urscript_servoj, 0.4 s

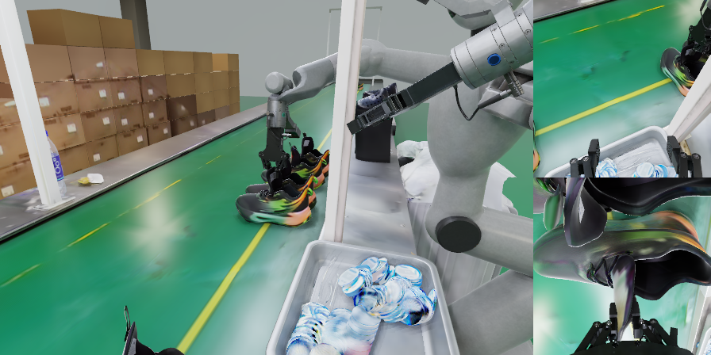R joints 100 -4 -118 -45 -117 -45 -59, 513 83 149, -2 25 -97, -99 14 6, 13. L joints 70 47 -106 -122 -57 58 -64, 255 425 377, 76 -31 -57, -37 -93 0, 70. Camera 249 939 463, 30 -89 -34, -95 -32 0
servoj([1.7396, -0.0693, -2.0600, -0.7837, -2.0399, -0.7801, -1.0351]) # right
rq_move(207) # right
servoj([1.2175, 0.8134, -1.8560, -2.1250, -0.9968, 1.0045, -1.1147]) # left
rq_move(0) # left

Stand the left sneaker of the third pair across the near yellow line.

servoj([1.7405, -0.0661, -2.0559, -0.7865, -2.0454, -0.7799, -1.0334]) # right
rq_move(255) # right
